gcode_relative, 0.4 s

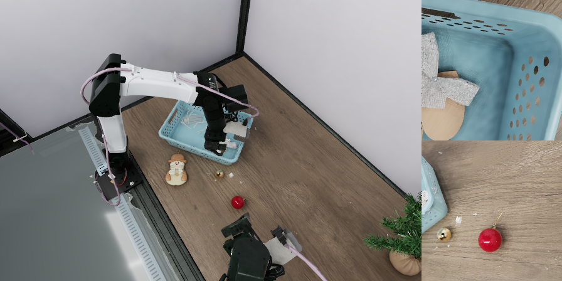R 189 -173 241, 69 40 -60, 10 -88 -46, 94. L 318 130 117, 11 -19 -98, -73 -68 5, 93. Camera 29 -214 832, 31 44 -84, 82 -57 0

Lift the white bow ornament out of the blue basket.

T2 G91 G1 X11.2 Y31.7 Z-5.1 A-0.5 B-1.8 C-5.0 S94.0
